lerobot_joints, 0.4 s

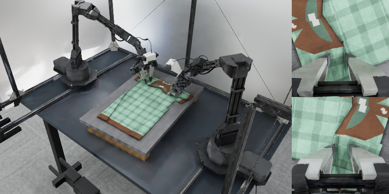R joints -34 3 32 34 37 -69, 151 -93 105, -11 49 -86, 97 23 0, 25. L joints 31 7 25 -32 42 72, 153 74 106, -14 -47 -87, -95 32 -1, 26. Camera -827 -729 989, 60 50 -62, 64 -77 0
{"right_j1.pos": -34.3, "right_j2.pos": 3.1, "right_j3.pos": 31.8, "right_j4.pos": 34.0, "right_j5.pos": 36.6, "right_j6.pos": -69.3, "right_grip.pos": 40, "left_j1.pos": 30.9, "left_j2.pos": 7.5, "left_j3.pos": 25.3, "left_j4.pos": -32.3, "left_j5.pos": 41.8, "left_j6.pos": 72.3, "left_grip.pos": 42}

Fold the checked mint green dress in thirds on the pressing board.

{"right_j1.pos": -34.3, "right_j2.pos": 3.6, "right_j3.pos": 32.4, "right_j4.pos": 33.9, "right_j5.pos": 36.7, "right_j6.pos": -69.6, "right_grip.pos": 0, "left_j1.pos": 30.8, "left_j2.pos": 7.4, "left_j3.pos": 26.3, "left_j4.pos": -32.6, "left_j5.pos": 41.5, "left_j6.pos": 72.4, "left_grip.pos": 0}
